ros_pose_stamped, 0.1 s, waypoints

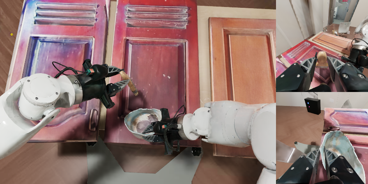R 294 7 126, -14 69 -71, 98 18 -1, 8. L 425 100 311, 48 -68 -55, -81 -58 1, 27. Camera 176 27 1001, 29 3 -96, 11 -99 0
right_pose: {position: {x: 0.2940, y: 0.0074, z: 0.1255}, orientation: {x: -0.592, y: -0.709, z: -0.240, w: 0.298}}
right_gripper: {position: 0.0084}
left_pose: {position: {x: 0.4254, y: 0.0999, z: 0.3110}, orientation: {x: 0.785, y: -0.401, z: 0.418, w: 0.219}}
left_gripper: {position: 0.0271}

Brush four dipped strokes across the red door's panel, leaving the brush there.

right_pose: {position: {x: 0.2945, y: 0.0083, z: 0.1261}, orientation: {x: -0.588, y: -0.712, z: -0.241, w: 0.297}}
right_gripper: {position: 0.0044}
left_pose: {position: {x: 0.5019, y: 0.1382, z: 0.2614}, orientation: {x: 0.787, y: -0.376, z: 0.439, w: 0.215}}
left_gripper: {position: 0.0000}
